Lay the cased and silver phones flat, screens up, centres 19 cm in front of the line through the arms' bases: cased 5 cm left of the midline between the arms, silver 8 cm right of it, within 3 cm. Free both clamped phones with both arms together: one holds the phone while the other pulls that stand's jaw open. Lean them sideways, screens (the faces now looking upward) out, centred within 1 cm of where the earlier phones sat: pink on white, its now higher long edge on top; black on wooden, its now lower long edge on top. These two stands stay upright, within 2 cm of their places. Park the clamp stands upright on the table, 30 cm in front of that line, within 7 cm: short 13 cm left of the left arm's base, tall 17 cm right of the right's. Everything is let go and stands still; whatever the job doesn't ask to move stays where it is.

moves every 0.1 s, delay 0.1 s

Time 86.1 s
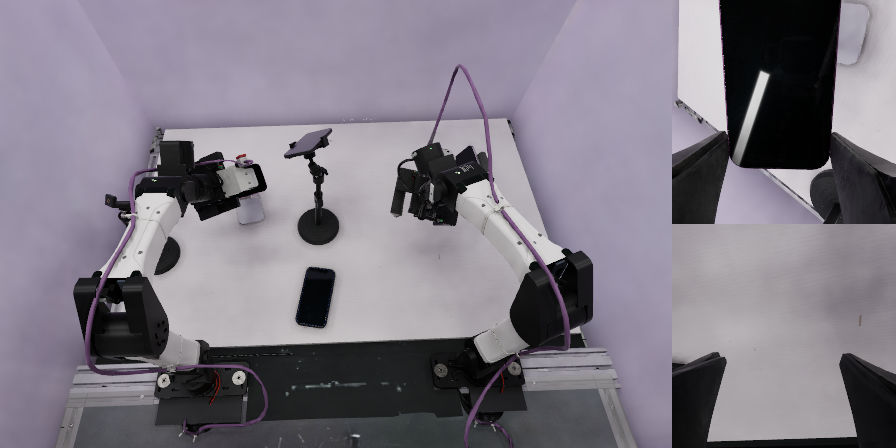C559 R544704378497588548598512485086 L425699393526574562533554422071

R537526506497496475500 L494506541510517490490
R540525507498496473500 L501515539510515491490
R534521507499497477500 L513510529509514492490
R535520508499497476500 L517511525508512492490
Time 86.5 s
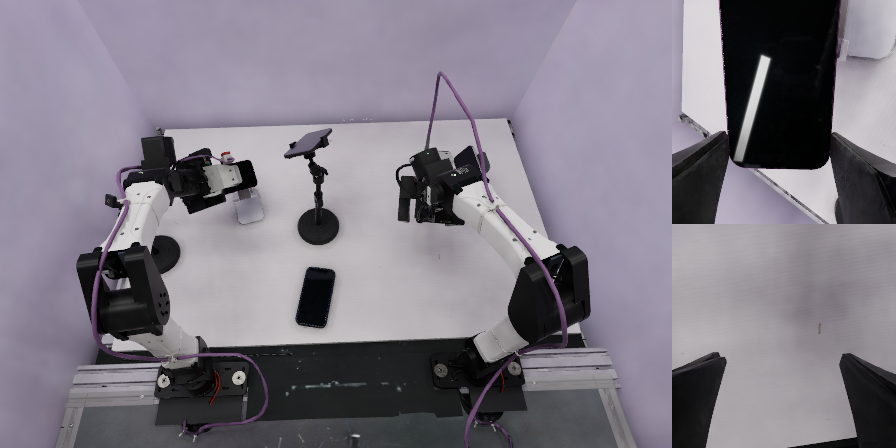C559 R551708379509587548599496489086 L418703400532572562530554422071

R537519509499496474500 L517512521507510492490
R541520510499496471500 L516509518507509493490
R543520510498495469500 L516508513505508493490
R543517510498495468500 L516505508504508493490
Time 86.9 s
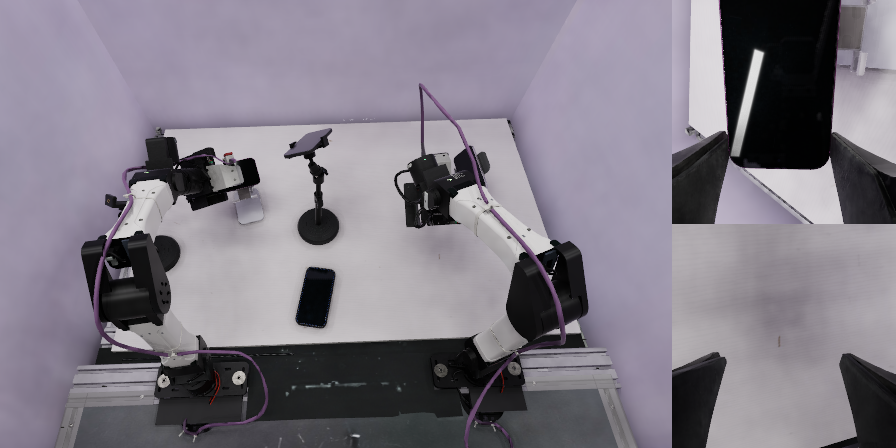C559 R559712380526583550596473494086 L418707406535569563527557423071

R543514511498495467500 L516501507504508493490
R542512510498496467500 L516501506503508492490
R542511510498496467500 L516502505503508492490
R541509508498497467500 L515503504502507493490
